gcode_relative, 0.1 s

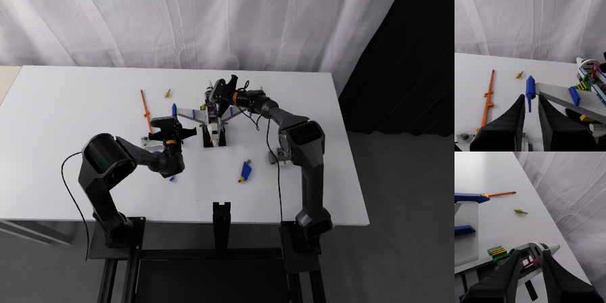R 495 18 158, 55 69 -47, 83 -36 43, 27. L 370 160 147, 96 14 -26, 15 -99 3, 16. Camera -191 -29 918, 49 -1 -87, 2 -100 2

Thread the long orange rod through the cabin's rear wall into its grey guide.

T1 G91 G1 X0.0 Y0.0 Z0.0 A0.0 B0.0 C0.0 S27.5
T2 G91 G1 X0.0 Y0.0 Z0.0 A0.0 B0.0 C0.0 S17.4
